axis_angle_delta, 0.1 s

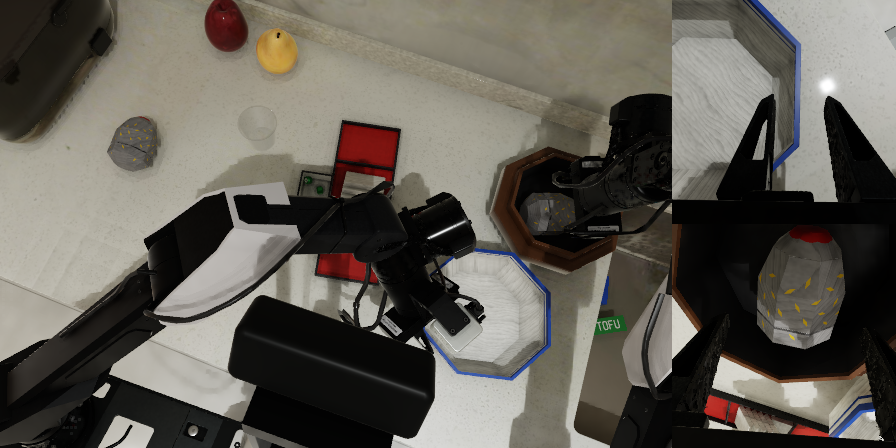R 485 -264 100, 15 5 -99, -93 -34 -16, 80. L 231 -127 112, -39 -60 -70, -84 54 0, 29. Camera 156 0 781, 27 8 -96, 32 -95 1

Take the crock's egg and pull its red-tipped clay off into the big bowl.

right position: -0.1 -0.2 -0.3; rotation: 0.17 0.51 -0.84 1.0; gripper: 7.9
left position: 0.0 0.0 0.0; rotation: 0.78 0.41 0.47 0.1; gripper: 3.0
